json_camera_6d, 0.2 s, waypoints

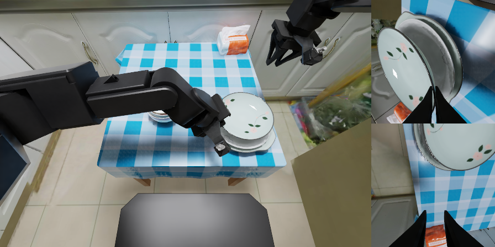R 247 -174 461, -16 48 86, -99 -8 -14, 25. L 101 -2 471, 59 20 79, -74 54 41, 4. Base. Camera 489, -1 -49 -87
{"right": {"position": [0.247, -0.174, 0.461], "rotation": [0.000, 0.876, -0.483, -0.987, -0.076, -0.139], "gripper": 0.025}, "left": {"position": [0.101, -0.002, 0.471], "rotation": [0.339, 0.820, -0.460, -0.735, 0.536, 0.414], "gripper": 0.004}, "base": [0.000, 0.000, 0.000]}

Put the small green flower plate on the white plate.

{"right": {"position": [0.247, -0.174, 0.461], "rotation": [0.000, 0.875, -0.484, -0.987, -0.077, -0.140], "gripper": 0.025}, "left": {"position": [0.101, 0.000, 0.475], "rotation": [0.339, 0.820, -0.460, -0.735, 0.536, 0.414], "gripper": 0.000}, "base": [0.000, 0.000, 0.000]}
